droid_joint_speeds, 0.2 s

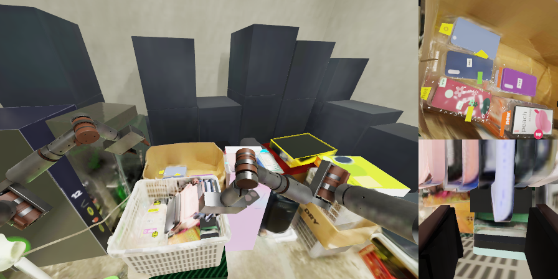R joints -27 85 33 -101 45 103 79, 499 -16 894, 32 28 -90, 15 -96 -25, 31. L joints -138 -52 125 -108 -42 85 -79, 769 352 1022, 60 -27 -75, 25 -83 50, 72. Torso joints 426. Base. Camera 147 -1 1416, 87 0 -49, 0 -100 0

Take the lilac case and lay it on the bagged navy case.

[-0.02, -0.02, 0.03, 0.01, 0.06, 0.00, -0.01, 0.57, 0.00, 0.00, 0.00, 0.00, 0.00, 0.00, 0.00, 0.01, 0.000, 0.000, 0.000, 0.00]
